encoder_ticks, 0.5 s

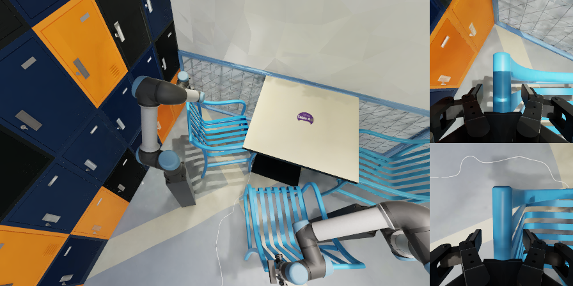R joints -136 -60 98 -127 -90 9, -388 -106 52, 0 0 -100, 96 28 0, 57. L joints -119 -60 107 -156 -81 -23, 666 740 52, 34 14 -93, 36 -93 -1, 54. Camera -404 227 1270, 48 12 -87, 25 -97 0
506,1360,3161,602,1025,2154,57,694,1365,3262,271,1128,1784,54

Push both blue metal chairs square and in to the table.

506,1361,3162,601,1025,2154,5,695,1368,3265,260,1125,1784,0
